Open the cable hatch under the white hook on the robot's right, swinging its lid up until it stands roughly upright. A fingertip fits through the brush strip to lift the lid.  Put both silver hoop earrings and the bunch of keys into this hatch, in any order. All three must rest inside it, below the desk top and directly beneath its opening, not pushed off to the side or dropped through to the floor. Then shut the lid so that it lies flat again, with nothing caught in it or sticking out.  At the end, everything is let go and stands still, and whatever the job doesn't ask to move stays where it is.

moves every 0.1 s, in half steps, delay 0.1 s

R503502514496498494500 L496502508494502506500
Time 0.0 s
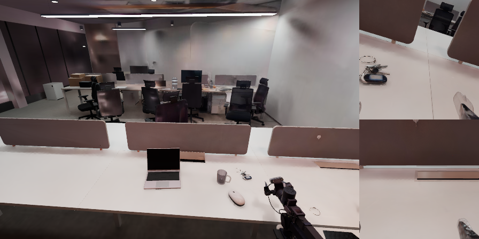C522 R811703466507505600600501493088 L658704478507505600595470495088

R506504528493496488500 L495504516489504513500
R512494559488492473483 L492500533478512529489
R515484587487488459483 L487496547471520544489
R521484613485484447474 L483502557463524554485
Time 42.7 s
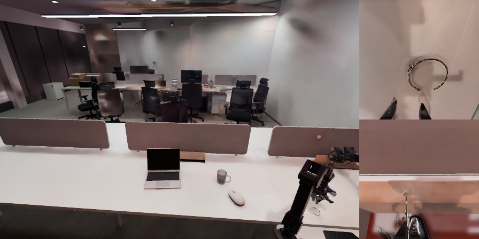C522 R847732574504565576600503493001 L722729456501600496511496401019

R518564501492506496500 L485502509504500508500
R518556501494506496500 L485502509504500508500
R518544503498506494500 L485502509504500508500
R516528505502504494500 L490502505
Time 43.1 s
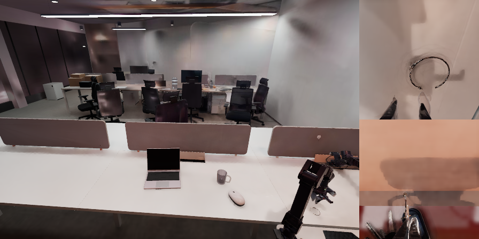C522 R847745574503569572600503493001 L721729457499600497511497401019

R516520503502504496500 L494502504
R518514501502506496500 L496502502
R518510501502506496500 L496502502
R516508501502506496500 L496500502
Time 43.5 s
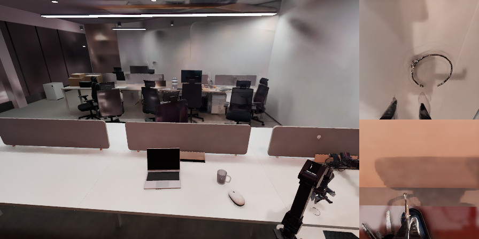C522 R847747574502568573600503494001 L720730457498600497511498401019

R516506501502506494500 L496500502
R516506501500506494520 L496500502
R516508501500506494520 L496500502
R514506499500506496513 L496500502
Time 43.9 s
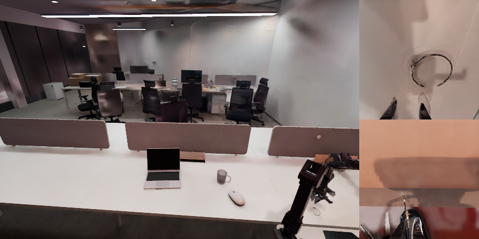C522 R847748575503568573600502494012 L720730457498600497511498401019

R518500497500508496500
R518500495498508496500
R518498493498506498500
R518500493498506498500
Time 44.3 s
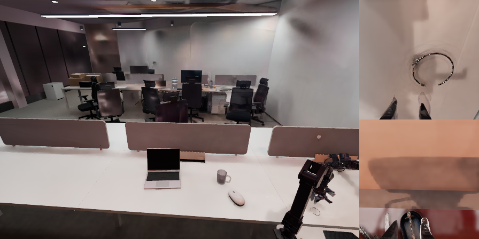C522 R846748575503567574600501495020 L720730457498600498511498401019

R518500493496506498500
R516500493496506498500
R516500493498506498500
R516498495498506496500
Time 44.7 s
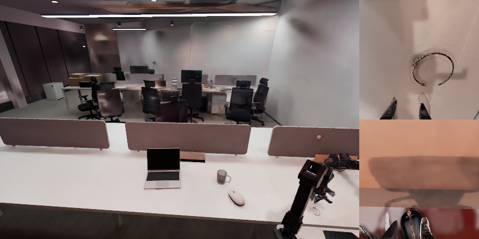C522 R846748575503567574600501495020 L720730457498600498511498401019

R516498495498506498500
R518500493498506498500
R518498495498506496500
R516498495498506498500
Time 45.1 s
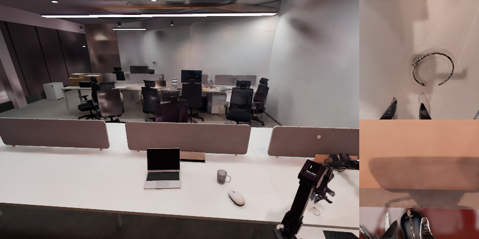C522 R846748575503567574600501495020 L720730457498600498511498401019

R516500495498506498500
R516500495498506498500
R516498495500506498500
R516498495500506498500
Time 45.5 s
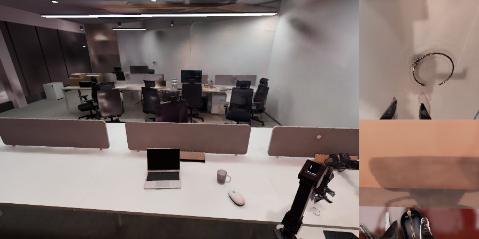C522 R846748575503567574600501495020 L720730457498600498511498401019

R516500495498506498500
R516500495496506498500
R516500495496506498500
R516500493498506498500
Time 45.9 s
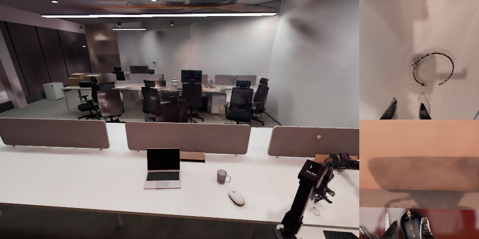C522 R846748575503568574600501495020 L720730457498600498511498401019

R516500495498506498500
R516498495498506498500
R516498493498506498500
R516498495500506498500
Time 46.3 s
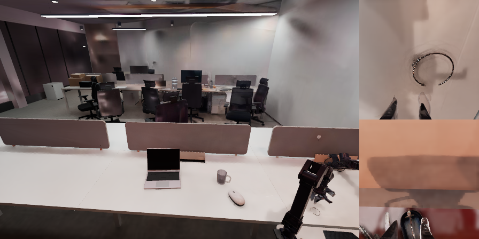C522 R846748575503568574600501495020 L720730457498600498511498401019

R516498495498506498500
R516498493498506498500
R516500493498506498500
R516500495498506498500
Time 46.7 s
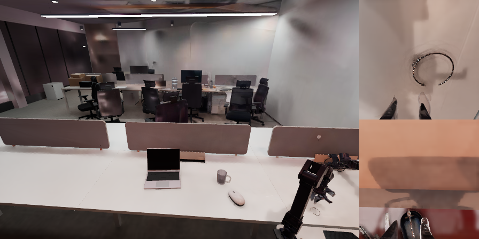C522 R846748575503567574600501495020 L720730457498600498511498401019

R516500493498506498500
R516498493498506498500
R516498495498506498500 L502506500
R516500493496506498500 L504512500
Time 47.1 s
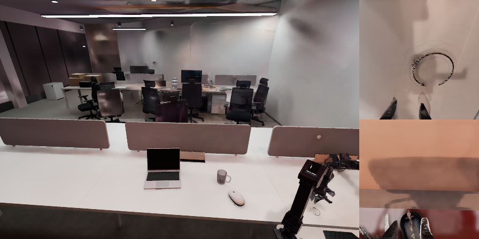C522 R846748575503567574600501495020 L720730457498600498511498401019

R516500493496506498500 L506512500
R516500495498506498500 L506514500500502498500
R516498495498506498500 L508516500
R516498495500506498500 L508516498500504498500
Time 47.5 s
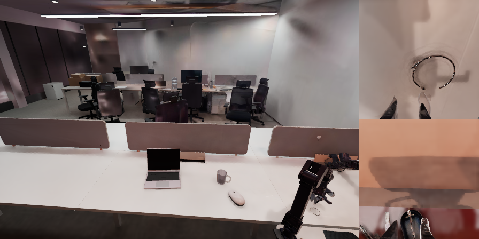C522 R846748575503568573600501495020 L720732457498600498511498401019

R516498495500506498500 L508512498
R516498495498506498500 L508512498
R516500495496506498500 L510514497
R516500495498506498500 L510518497500504500500
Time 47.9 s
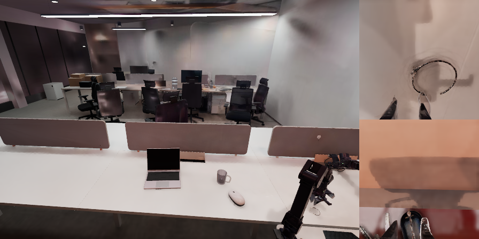C522 R846748575503567574600501495020 L721734457498600498510498401019

R516502493498506498500 L508512498
R516498495498506498500 L506512500
R516498493498506498500 L506514500
R516498493498506498500 L506516500
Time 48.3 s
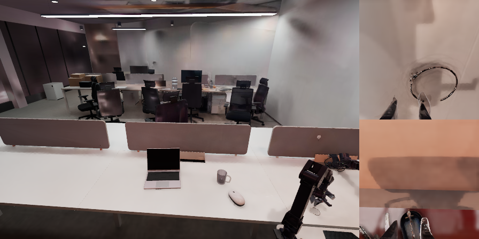C522 R846748575503567574600501495020 L721736457498600498509498400019

R516498495498506498500 L504518500
R514500493498506498500 L504518500
R516500493498506498500 L504514500
R516500495498506498500 L504514500
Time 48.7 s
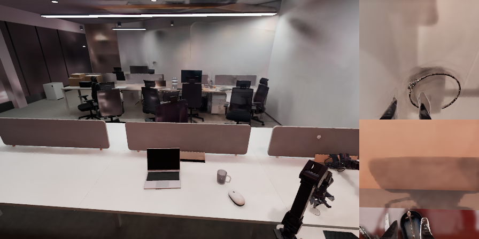C522 R846748575503567574600501495020 L721739457498600498509498400019

R516500493496506498500 L504516500
R516500493496506498500 L504516500
R516498495498506498500 L504516500
R516498495498506498500 L504516500
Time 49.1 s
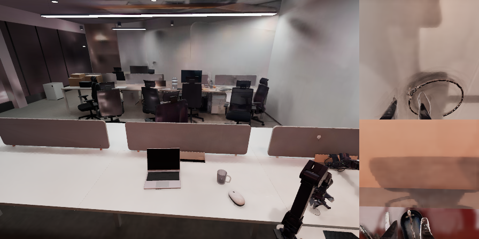C522 R846748575503568574600501495020 L722741457498600498509498400019

R516500495498506498500 L502514500
R516500497498506498500 L502516500
R516498497500506498500 L504518500
R516498495500506498500 L504516500
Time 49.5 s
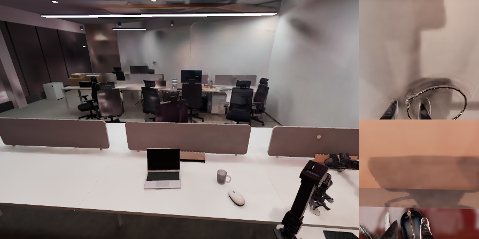C522 R846748575503568574600501495020 L721743457498600498509498400019

R516498495498506498500 L500500500
R516498493498506498500
R516500493498506498500
R516498495498506498500
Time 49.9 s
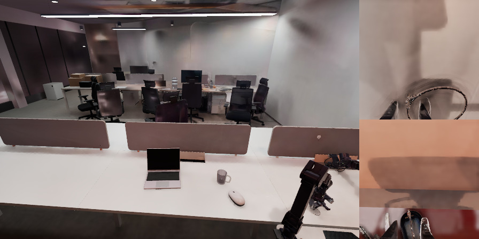C522 R846748575503567574600501495020 L721743457498600498509498400019

R516500493496506498500
R516500493498506498500
R516500495498506498500
R516498495498506498500
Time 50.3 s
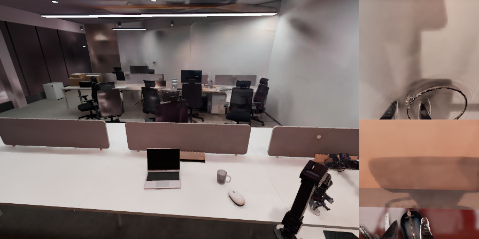C522 R846748575503567574600501495020 L721743457498600498509498400019

R516500495498506498500
R516498495498506498500
R516498495498506498500
R516498495498506498500 L500502500500498500494
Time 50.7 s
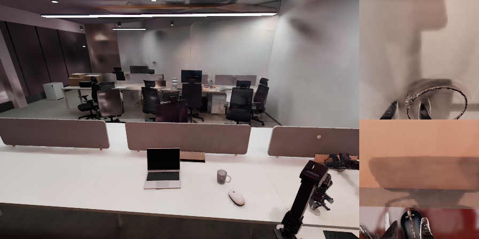C522 R846748575503568573600501495020 L721743457498600498508498400019

R516498497500506498500 L500502500500498500494
R516498497500506498500 L500502498498500500482
R516498497500506498500 L500502496498500500485
R516498495498506498500 L499502490
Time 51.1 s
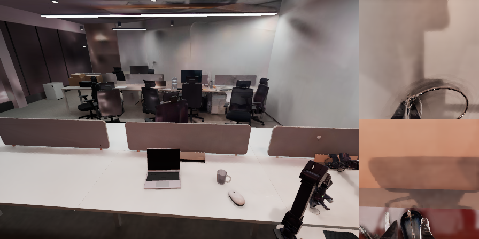C522 R846748575503567574600501495020 L721743458498600500509501400002

R516498495498506498500 L499502490
R516498495498506498500 L499502490
R516498495498506498500 L499502490
R515488489500506498500 L497490488
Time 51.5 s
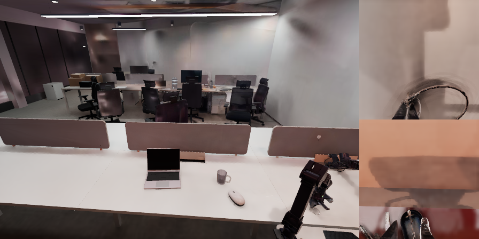C522 R846748575503568573600501495020 L721743458498600500509501400002

R515478483500506498500 L495480486
R514452469498506498500 L494452492
R512426459500506498500 L494430504
R505406456504506496500 L499428522494474492499
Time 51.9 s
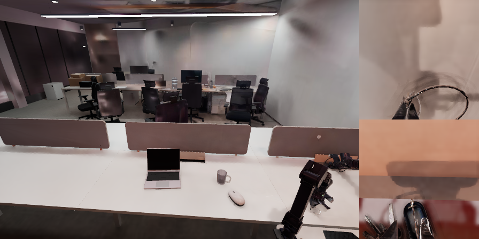C522 R845744569502570571600502495020 L720737457498600498509498400002

R499398458506506496500 L498440534485450489499
R461410454502504506500 L503454550479434485499
R429422448499502518500 L509460558477428483499
R395432450498498526505 L514466561475424483499
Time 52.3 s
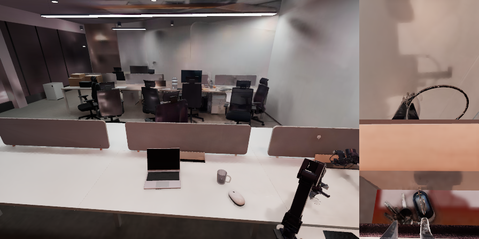C522 R838728561500569572600506494020 L721727466509599489543486411002

R381440451496498528505 L514466563475424481499
R379446449496500528506 L516470569475424481499
R381450447494502526500 L518470573475424481499
R377452447496502526500 L519474579475424481499
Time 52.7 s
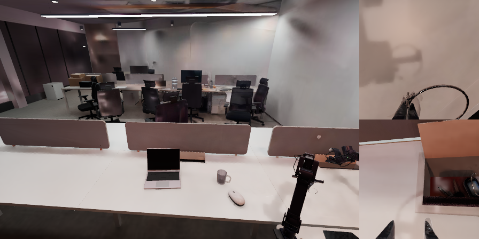C522 R811718551483570570597524499027 L723723480527595483577468445002

R372456446496502528500 L519474581473424482499
R377464449492502529500 L518478573467426480499
R385466455490502527500 L518482565463430478499
R391474452485504525500 L518482563459432478499
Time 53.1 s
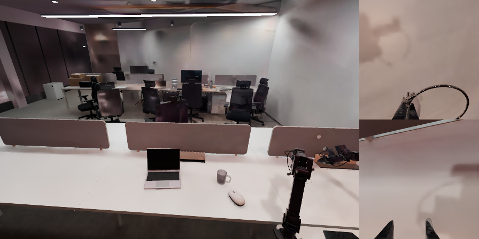C522 R784711542469569566591541501027 L726720495546587483588453494002

R389480449483504525500 L518482567459432476499
R385484449481502525500 L520482569459432476499
R383486449481502525500 L521484575461430476499
R391488452483504523500 L520484573463436478499
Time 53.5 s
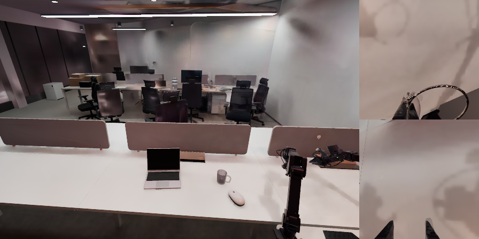C522 R759709532456569557583555498027 L729719508563576486573448544002

R399486458485504521500 L518484571465440478499
R432488472491506515500 L515484553475456481499
R459488486495508510500 L512484537483468487499
R490490501498508504500 L509486519492484492499
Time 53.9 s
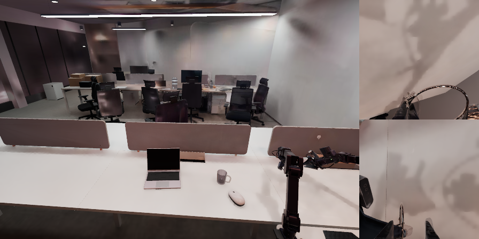C522 R741708524447568550577564494027 L731719518572569495551452572002

R508492508500508500500 L505490510498494494499
R513492511502508500500 L502490504
R513494509502506498500 L502490504
R513494509502506498500 L504490504
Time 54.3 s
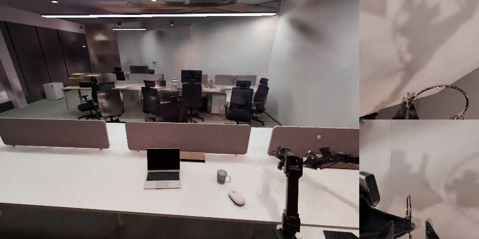C522 R740707524447568550576565493027 L731719519573568495548453574002

R513496509502506498500 L504490504
R512496507502506498500 L502488502
R514496507502506498500 L504488502
R512496507502506498500 L504490504
R513496509502506498500 L502488504
R513496509502506498500 L504488502
R512496507502506498500 L504488502
R514496507502506498500 L502490504
R513496509502506498500 L504490502
R513496509502506498500 L504488502
R512496507502506498500 L504488502
R512496507502506498500 L504488502
R513496509502506498500 L504488504
R513496509502506498500 L502488504
R512496507502506498500 L502490502
R512496507502506498500 L502492502
R513496509502506498500 L502490502
R512496507502506498500 L502492502
R512496507502506498500 L502492502
R513496509502506498500 L502490502
R509500511502506498500 L502490502
R505504514502506498500 L502492502
R495512522502506498500 L502492502
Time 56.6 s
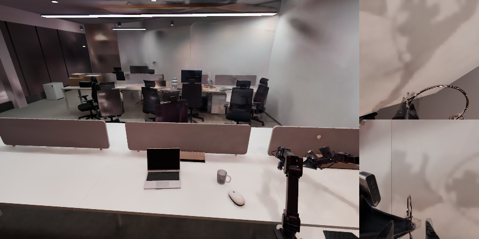C522 R740708524447568550576565493027 L731719519574568496548452574002

R488520531502506498500 L502492502
R484524533502508498500 L502492502
R484522533502508498500 L502492502
R492512529504508498500 L502492502
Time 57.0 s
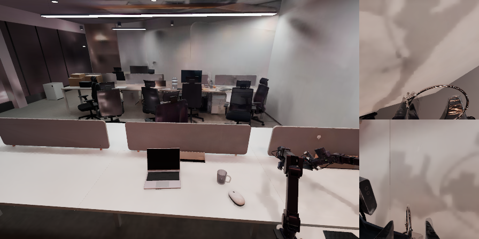C522 R735713528447568550576564493027 L731718519574567496548452574002

R499506524504508498500 L500494502
R507500518504508498473 L500494502
R511498513504506498473 L500494502
R511496511504506498487 L500494502
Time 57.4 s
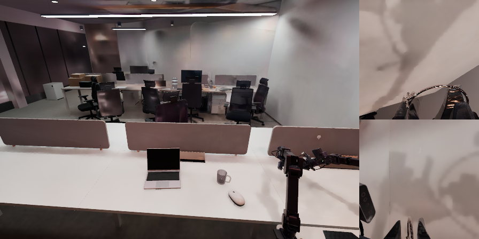C522 R734714529447568550576564493001 L731718519574567496547452574002

R511496511502506498500
R511496511502506498500
R511496509502506498500
R511498509502506498500
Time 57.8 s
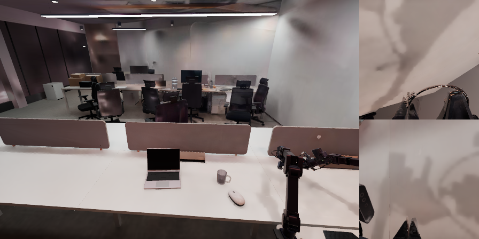C522 R734714530447568551576565493001 L731718519574567496547452574002

R511498509502506498500
R511498509502506498500
R511498509502506498500
R511498509502506498500
R511498509
R508498508
R508498508
R508498508
R508498508
R508498508
R508498508
R506500506
R506500506
R504500504
R504500504
R504500504
R504500504
R504500504
R504500504
R502500504
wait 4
L500500498498500500514
L500500498498500500513
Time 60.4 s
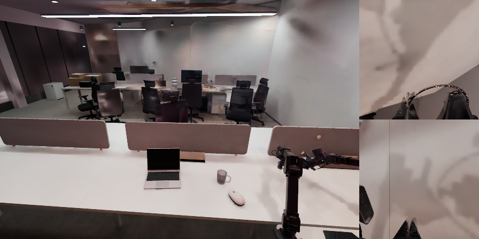C522 R734714530448568552577564492001 L731718519574567496547452574005

L500500498500500500508
L498500504
L498500504
L498500504
L492494504
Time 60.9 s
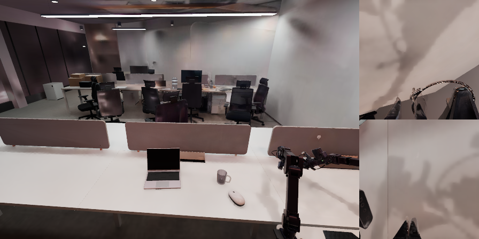C522 R734714530449568552577564492001 L731718518574567495548452574013

L484486505
L464472504
L448458505
R514496495 L442458496520508507509
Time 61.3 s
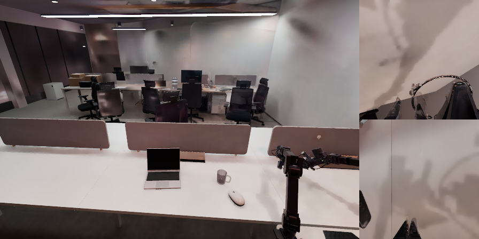C522 R734713531449567553576565492001 L727713517574567494548453574013

R511488481 L442470494541518518509
R526474472 L445484487558526527516
R540460468500496498500 L445494485566528530512
R574470496505498490500 L445496485570530532517
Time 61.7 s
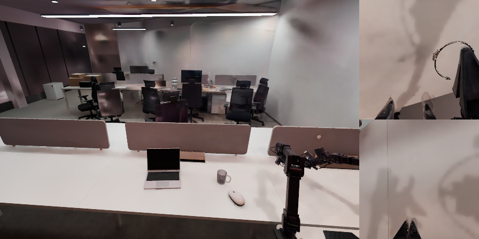C522 R739711530450568554576564491001 L719707512568573501561443554029

R606488526511500481500 L445494489574532532513
R623504543513500475500 L443496489572532532515
R621504549514500473500 L441498488572530534510
R618506555516498473500 L445500491571528540505
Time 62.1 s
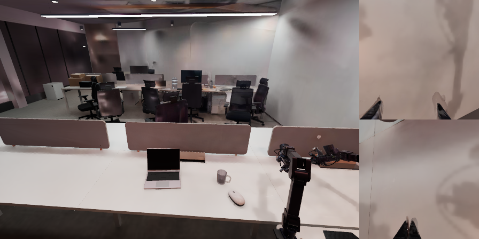C522 R764707539462567563584554493001 L709706503555581521581442509051

R613514553514498473500 L450500497569526544500
R616518555515498475500 L452500499567526546500
R616516559517498475500 L448500497567524548500
R612520559512500473500 L450498499563522544500
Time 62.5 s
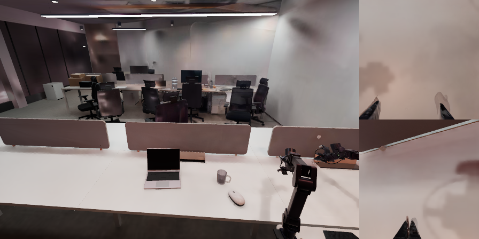C522 R788710551474566570592540496001 L701707497541581542591469472051

R612522557508502471500 L452496501559518541500
R612528557506502470500 L462494508544512529500
R612534555504502470500 L473492514533506520500
R609540554502502470500 L481492519521500511500
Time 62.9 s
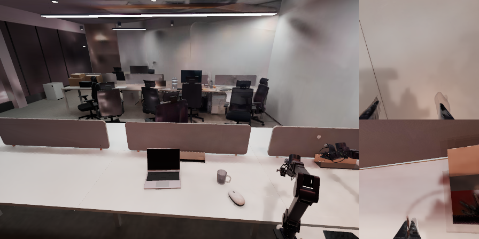C522 R813715564490564576597522494001 L696707493534575557589494455051

R609542552502502472500 L487494521512496507500
R603546550502502472500 L489494523508494504500
R599552548502504472500 L489494521508494504500
R558562529495500482500 L489494521508494502500
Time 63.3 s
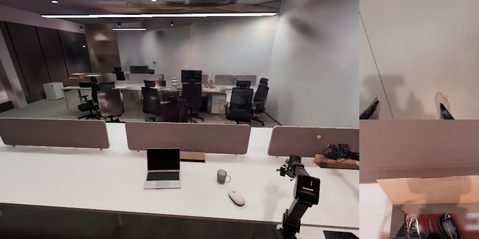C522 R836723575505561579599504490001 L695707493533574558589497454051

R521568511488496495500 L489494521508492502500
R494570504486494501500 L489494521508492502500
R484576501486494503500 L489494521508492502500
R484570497488496503500 L489494521506492502500
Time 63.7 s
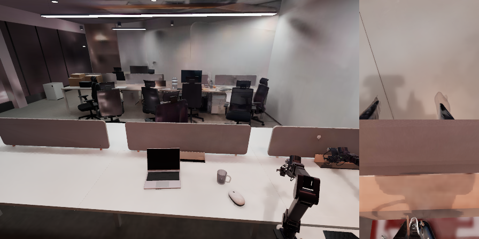C522 R841736577509565575599499489001 L695707493533574558589497454051

R484560497492496502500 L489494521506492502500
R486540501496496502500 L489496521506494502500
R488532503 L489494521506494502500
R488524501 L491494519506492502500
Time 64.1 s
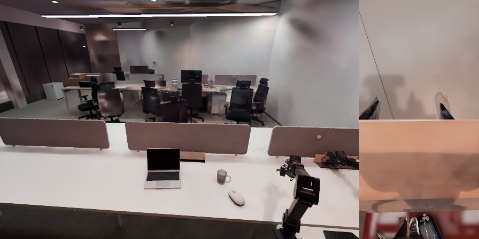C522 R840746577508568573599500490001 L695707493533574558588497453051

R488514501 L491496519506492502500
R488508499 L489494521506492502500
R488506499 L489494521506494504500
R488498501500496502520 L489494521506494504500
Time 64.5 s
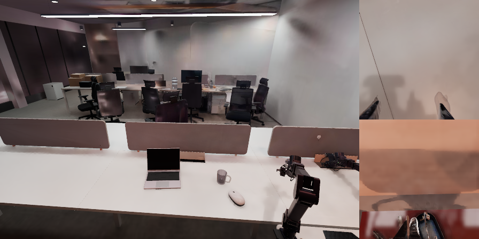C522 R840748577508568573599500490001 L695707493533574558588497453052

R488498501500496502520 L489496521506492502500
R488498501500496502513 L489496519506492502500
R488500499 L489496521506492502500
R488500499 L489496521506492502500
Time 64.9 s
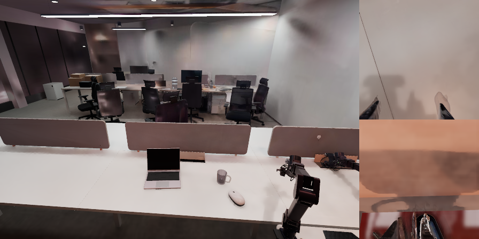C522 R840748577508568573599500490020 L695707493533574558588497453051

R488500499 L489496521508492502500
R488496499 L489496521508492502500
R488496499 L489494521506492502500
R488498499 L489494521506492502500
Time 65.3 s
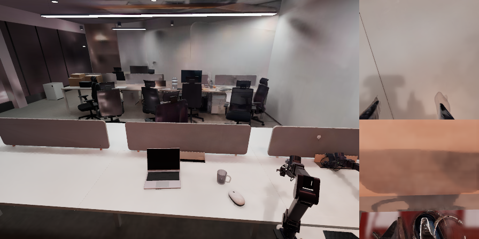C522 R840748577508568573599500490020 L695707493533574558588497453052

R488496499 L489494519506494502500
R488496499 L489494519506494502500
R488494499 L489494519506492502500
R488494499 L489494519506492502500
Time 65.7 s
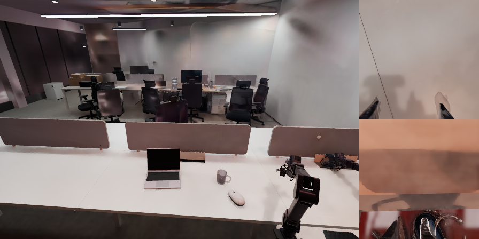C522 R840749577508568573599500490020 L695707493533574558588497453052

R488492499 L489494519506492502500
R488492501 L489494521506492502500
R488492499 L489494521506492504500
R488492499 L489494519506492504500
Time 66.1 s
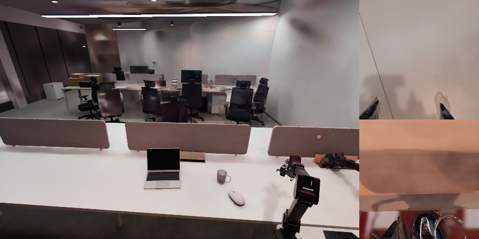C522 R840748577508567573599500490020 L695707493533574558588497453051

R488496497 L489494519506494502500
R488496499 L489494519506494502500
R488496499 L489494521506492502500
R488494499 L489494521506492502500
